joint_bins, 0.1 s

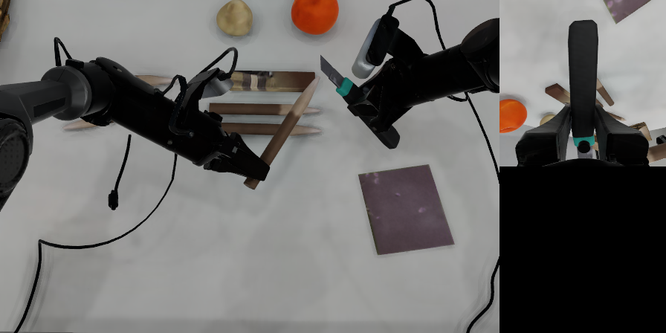R joints 2 123 -75 51 44 -90, 420 -124 115, 18 56 -81, -89 44 11, 26. L joints -16 123 -67 -68 65 62, 293 28 147, -22 -83 -52, 40 41 -82, 17. Camera -12 14 861, 40 3 -92, 3 -100 -1

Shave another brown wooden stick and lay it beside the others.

130 125 134 114 125 146 0 128 128 128 128 128 128 0
